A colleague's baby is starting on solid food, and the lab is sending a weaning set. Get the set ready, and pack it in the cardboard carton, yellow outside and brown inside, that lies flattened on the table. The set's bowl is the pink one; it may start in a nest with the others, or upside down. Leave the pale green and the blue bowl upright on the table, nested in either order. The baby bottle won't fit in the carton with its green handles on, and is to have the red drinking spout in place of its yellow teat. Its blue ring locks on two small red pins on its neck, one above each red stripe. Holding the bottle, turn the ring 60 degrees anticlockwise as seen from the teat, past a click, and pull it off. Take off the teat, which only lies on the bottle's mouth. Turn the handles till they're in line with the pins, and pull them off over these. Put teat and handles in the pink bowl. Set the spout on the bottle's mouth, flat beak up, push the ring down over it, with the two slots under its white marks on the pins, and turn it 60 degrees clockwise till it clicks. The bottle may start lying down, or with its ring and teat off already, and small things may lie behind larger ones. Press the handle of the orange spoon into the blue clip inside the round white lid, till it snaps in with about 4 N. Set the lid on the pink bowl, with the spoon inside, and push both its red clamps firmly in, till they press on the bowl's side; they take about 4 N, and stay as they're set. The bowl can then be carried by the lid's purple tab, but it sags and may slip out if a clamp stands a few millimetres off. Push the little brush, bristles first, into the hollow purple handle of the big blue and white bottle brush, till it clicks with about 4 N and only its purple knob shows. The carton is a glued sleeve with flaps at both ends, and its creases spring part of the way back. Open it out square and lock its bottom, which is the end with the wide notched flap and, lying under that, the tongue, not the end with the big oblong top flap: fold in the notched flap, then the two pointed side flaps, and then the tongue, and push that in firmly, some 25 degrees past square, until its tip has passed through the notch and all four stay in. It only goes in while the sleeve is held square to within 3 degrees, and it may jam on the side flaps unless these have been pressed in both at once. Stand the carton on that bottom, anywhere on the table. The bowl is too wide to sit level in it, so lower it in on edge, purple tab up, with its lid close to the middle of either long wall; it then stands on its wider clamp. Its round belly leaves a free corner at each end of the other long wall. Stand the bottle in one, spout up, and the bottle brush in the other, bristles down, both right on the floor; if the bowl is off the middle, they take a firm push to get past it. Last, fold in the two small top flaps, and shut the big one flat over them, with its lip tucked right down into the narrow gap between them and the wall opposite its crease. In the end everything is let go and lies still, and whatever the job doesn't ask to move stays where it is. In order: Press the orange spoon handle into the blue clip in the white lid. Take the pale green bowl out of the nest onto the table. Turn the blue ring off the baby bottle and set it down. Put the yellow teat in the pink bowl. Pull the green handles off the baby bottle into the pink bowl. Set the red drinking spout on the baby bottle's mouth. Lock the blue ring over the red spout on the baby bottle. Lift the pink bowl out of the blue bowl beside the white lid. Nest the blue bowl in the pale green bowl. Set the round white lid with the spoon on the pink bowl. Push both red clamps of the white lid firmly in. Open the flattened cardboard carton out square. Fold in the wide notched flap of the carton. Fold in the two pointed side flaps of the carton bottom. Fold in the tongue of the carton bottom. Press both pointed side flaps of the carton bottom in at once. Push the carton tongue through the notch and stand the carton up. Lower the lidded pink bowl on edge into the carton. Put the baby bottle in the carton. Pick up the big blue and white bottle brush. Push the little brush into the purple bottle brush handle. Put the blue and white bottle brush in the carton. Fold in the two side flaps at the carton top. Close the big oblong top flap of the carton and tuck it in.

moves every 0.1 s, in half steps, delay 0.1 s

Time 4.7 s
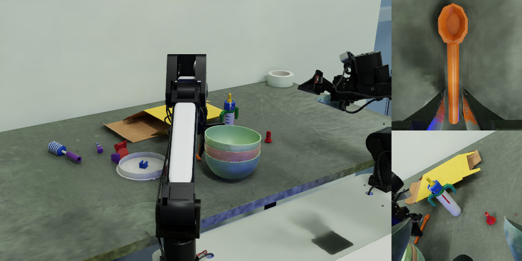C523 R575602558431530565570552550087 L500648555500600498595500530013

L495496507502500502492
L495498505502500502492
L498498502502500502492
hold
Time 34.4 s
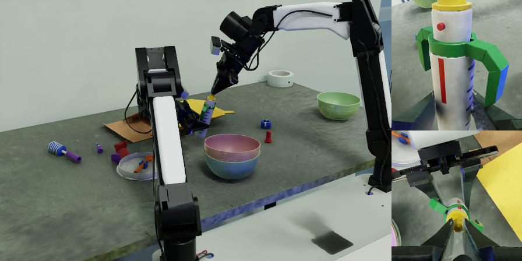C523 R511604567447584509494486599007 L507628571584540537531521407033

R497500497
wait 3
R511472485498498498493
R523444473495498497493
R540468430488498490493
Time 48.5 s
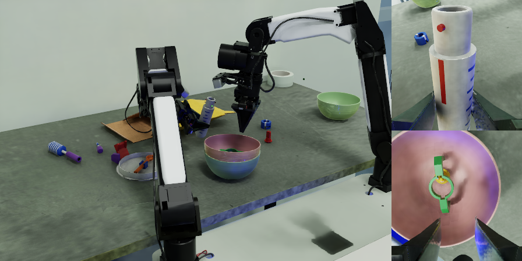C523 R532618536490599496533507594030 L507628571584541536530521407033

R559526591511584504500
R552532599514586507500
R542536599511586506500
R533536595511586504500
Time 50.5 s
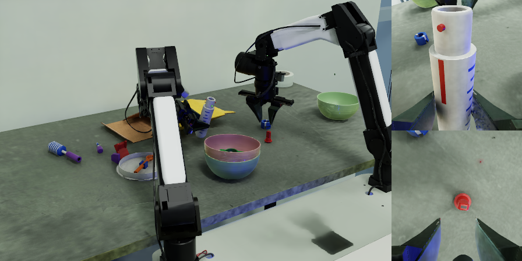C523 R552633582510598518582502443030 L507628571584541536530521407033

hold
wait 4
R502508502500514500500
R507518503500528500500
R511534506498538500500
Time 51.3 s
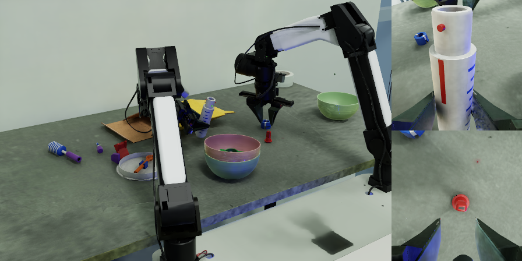C523 R553634582512598517579501439030 L507628571584541536530521407033

R514544509500540502500
R510548510500526502500
R504544509501512504500
R500524508501504504468
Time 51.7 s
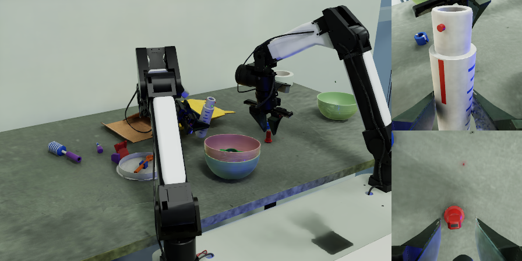C523 R555643583516598514566500425030 L507628571584541536530521407033

R497508505501502504468
R495500503500500502482
R497500503500500502488
R496500501500500502488
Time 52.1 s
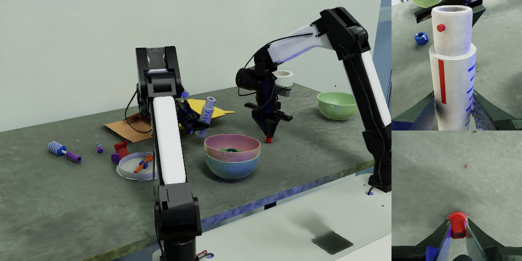C523 R556645584516598515566501424012 L507628571584541536530521407033

R496500501500500502488
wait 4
R498470498
R495440497500498502490
R477412491508476507490
R459402482514456509490
R444402478519438510490
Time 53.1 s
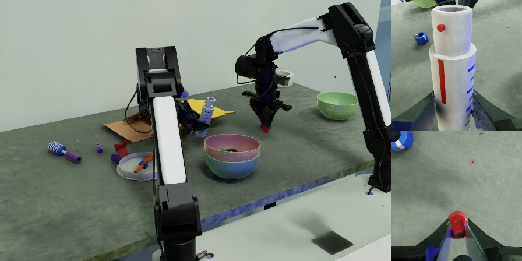C523 R551633583509598519571507430012 L507628571584541536530521407033

R438406479523432509490
R435408473523428509490
R432410468521426510490
R426412463518424506490
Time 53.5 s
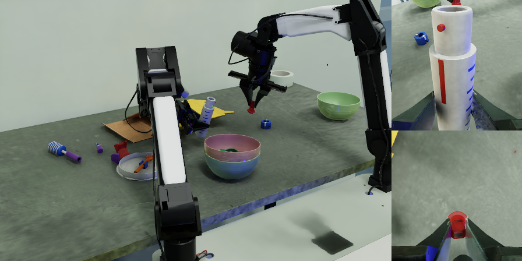C523 R539616577490595531592520467012 L507628571584541536530521407033

R419416458515422503490
R419420456516422499490
R419426456519422494490
R433462468517440492490
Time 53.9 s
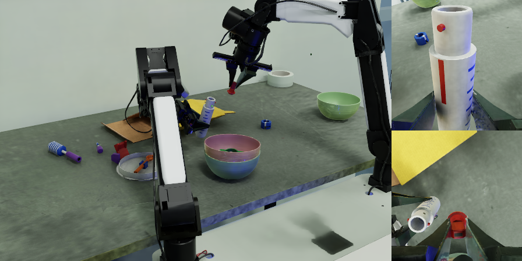C523 R523599570471590531596525516012 L507628571584541536530521407033

R448498479513456493490
R474510493507476494490
R487500499504488499490
R495492503
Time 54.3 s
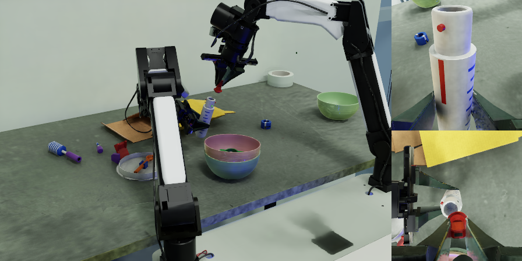C523 R515598566468590529590520540012 L507628571584541536530521407033

R497494503
R497494503
R497494503
R497494503
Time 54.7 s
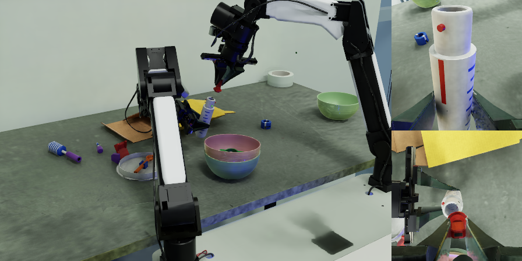C523 R515598566467590529589520541012 L507628571584541536530521407033

R498496502
hold
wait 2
R488518503
R477536505
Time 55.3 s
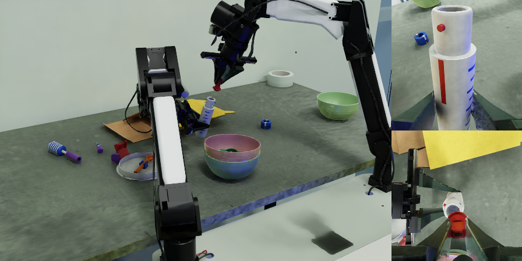C523 R514597566466589530589520541012 L507628571584541536530521407033

R479540505
R486532501
R490520500
R492518502
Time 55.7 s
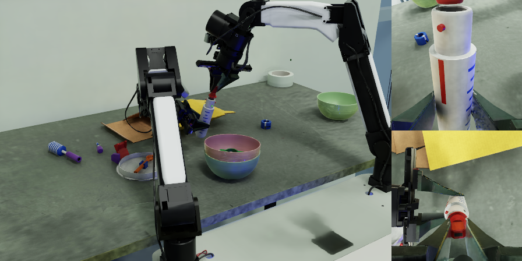C523 R511603567466589529589520541012 L507628571584541536530521407033

R496512501
R496508501
R498504500502502500516
R498504500502502500516
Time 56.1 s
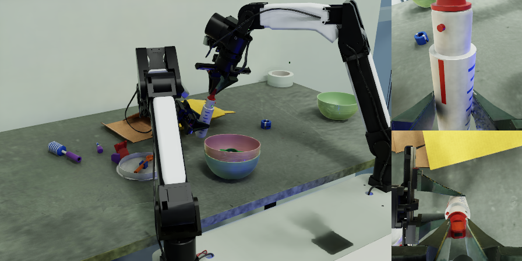C523 R511605567466589529589520541013 L507628571584541536530521407033

R498504500502502498512
hold
hold
hold
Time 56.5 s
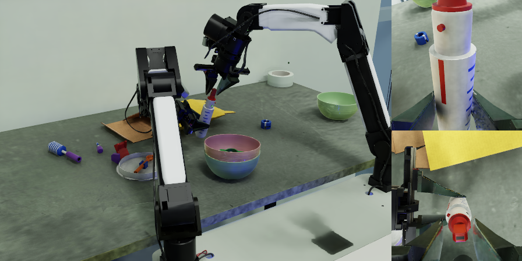C523 R510605567467589530589520541026 L507628571584541536530521407033

hold
hold
hold
hold
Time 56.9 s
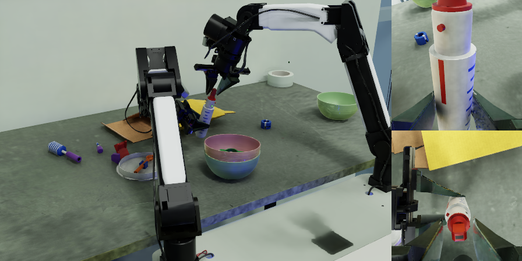C523 R510605567467590530589519541026 L507628571584541536530521407033

hold
R512472499
R522446497
R556454521501502504525
R586478545503504505525
R586522565498508500514
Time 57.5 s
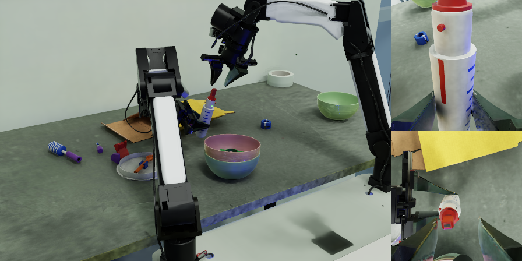C523 R518599569467589531590520539043 L507628571584541536530521407033

R566550569491508498500
R554574570484512493500
R548576571482516492500
R546580570477520491500
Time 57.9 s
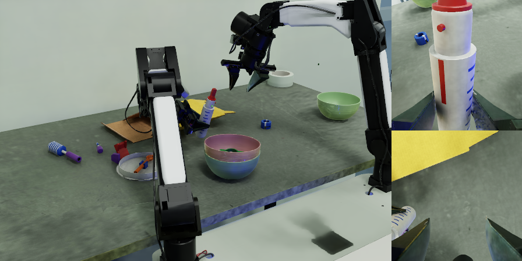C523 R532609583474592528594518529051 L507628571584541536530521407033

R548578571476524491500
R555572572475532489500
R559568571473538490500
R566564569473544488500
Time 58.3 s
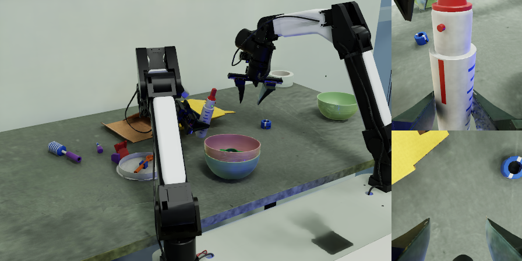C523 R542624598486597518599513508051 L507628571584541536530521407033

R574560568471548488500
R569550554475544489500
R561542544477540491500
R531522520485522495500
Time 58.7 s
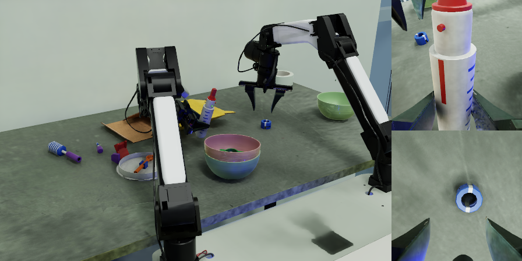C523 R555635612497600506597504478051 L507628571584541536530521407033

R512510499491510498500
R500500490
R497500495
R499500496
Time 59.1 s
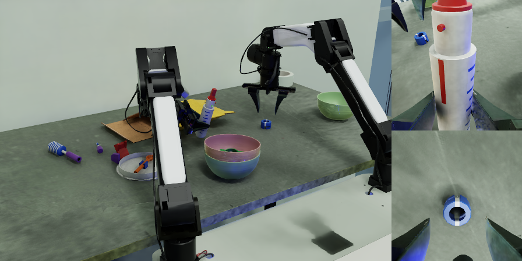C523 R558637614500600501596501471051 L507628571584541536530521407033

R499500496
hold
hold
hold
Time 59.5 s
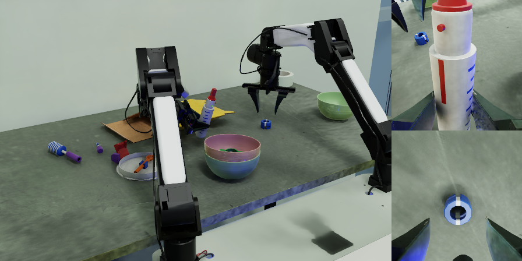C523 R557637614499600501596501470051 L507628571584541536530521407033

hold
R500522498
R500546498
R497558503
R493558506
R493538506502498502460
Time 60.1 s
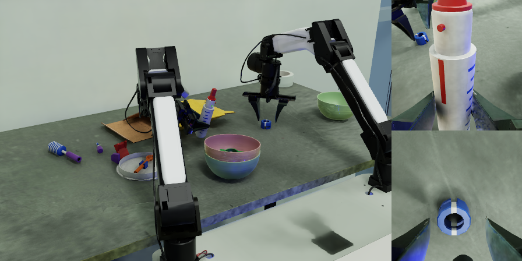C523 R558645613500600500595500470051 L507628571584541536530521407033

R495516505502498502460
R497502505502498502462
R497502503502498502468
R497502503502498502468
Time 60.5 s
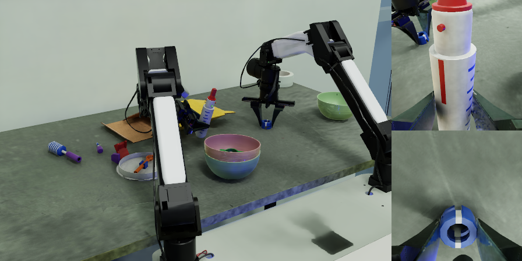C523 R558648613499600500595501470032 L507628571584541536530521407033

R497502503500498500468
R497502503
hold
hold
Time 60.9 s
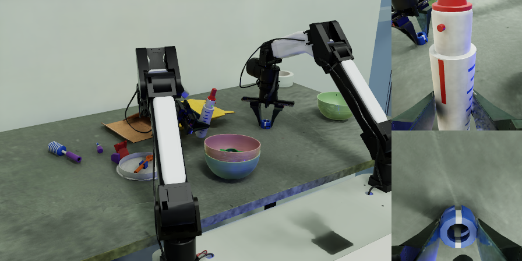C523 R557648613499600501596501471032 L507628571584541536530521407033

hold
R499468496500498500490
R498434492500494500490
R479410462502468500490
R460404431504442501490
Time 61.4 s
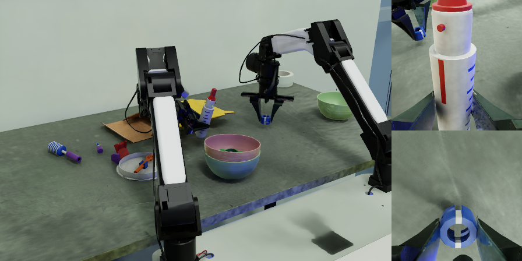C523 R556642612499600501597502475032 L507628571584541536530521407033

R448410411506424501490
R443416410509418502490
R447418417513418503490
R446418420515418505490
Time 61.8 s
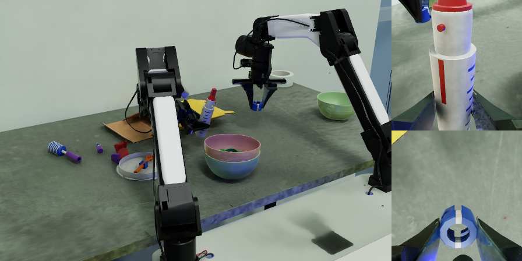C523 R546625596495600504598504522032 L507628571584541536530521407033

R440418421516416507490
R438416423516418507490
R433416427518418508490
R431416427521418510490
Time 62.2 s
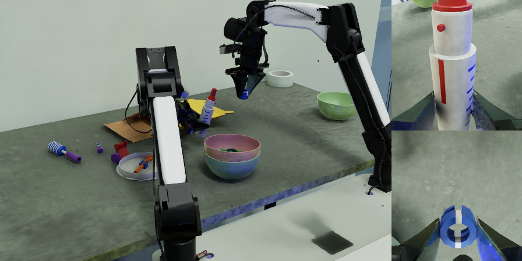C523 R533610581486599508572504569032 L507628571584541536530521407033

R430424431522418507490
R428430434521420504490
R437478455516436500490
R451526472511454495490
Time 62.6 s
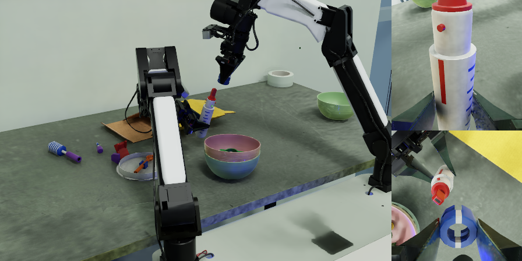C523 R518596568475596511529496596032 L507628571584541536530521407033

R465548498508476498490
R473552508505490503490
R484528512
R490500508503500505490
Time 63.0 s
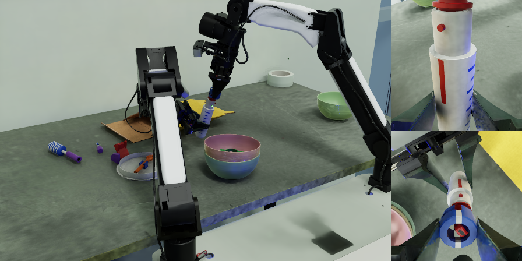C523 R513606566477597511513492599032 L507628571584541536530521407033

R495488505
R498488502
R500494502
R500494502
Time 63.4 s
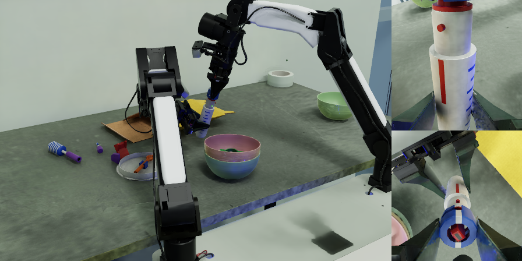C523 R512606567476596512513491599032 L507628571584541536530521407033

R500494500
R500496500
R500496500
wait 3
R496510501
R494520501
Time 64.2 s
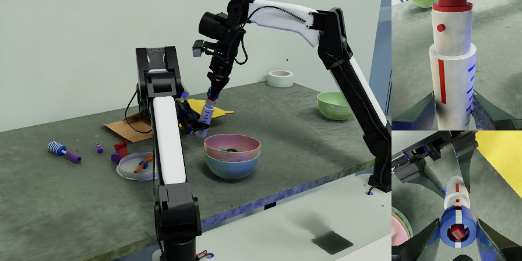C523 R512606567476596512513491599032 L507628571584541536530521407033

R493528504
R491528504
R493530504
R491530504
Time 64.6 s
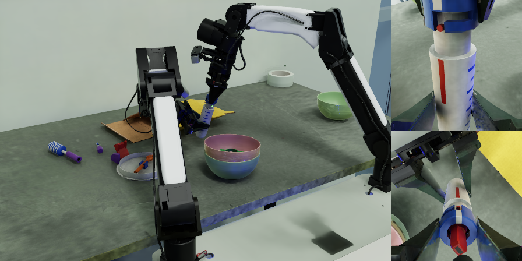C523 R511610567475596512513491599032 L507629571584541536530521407033

R494522501
R498516498 L505492497
R500512498 L505492497
R500510498 L505494497
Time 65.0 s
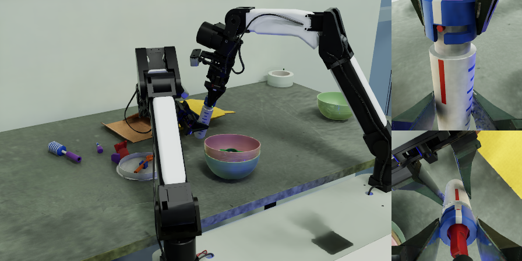C523 R510612568474596513514490599032 L506629571583542537531521407033

R500510498 L505494497
R500510498 L504494499
R500508500 L504494499
R500508500 L504494499
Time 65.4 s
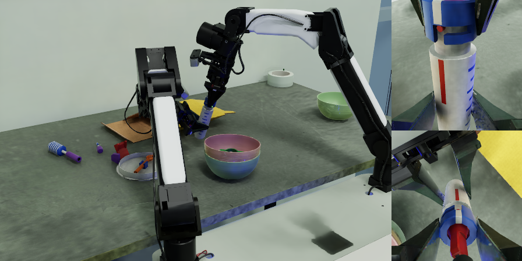C523 R510612568474596512513491599032 L506629571583542536531520407033

R500506500494518501490 L504494499
R500504500489536505490 L504494499
R502502498483560508490 L504494499
R502500498479574509490 L504494499
R502498500478582511490 L504494499
